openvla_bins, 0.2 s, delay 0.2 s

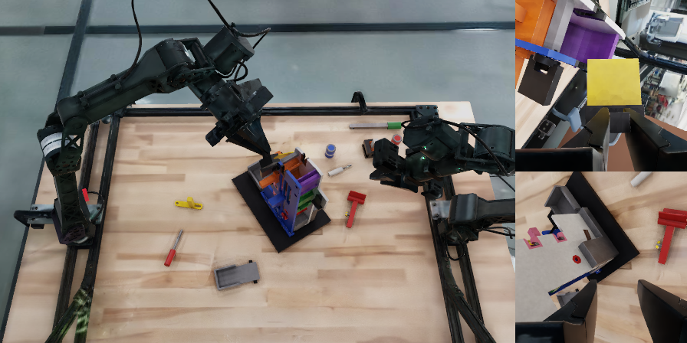R 262 15 899, -56 23 80, 80 39 45, 28. L 10 -42 785, 66 73 15, 47 -25 -85, 11. Camera 1041, -1 -43 -90

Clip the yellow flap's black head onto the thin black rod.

128 128 128 128 128 128 90 127 123 133 119 119 125 0
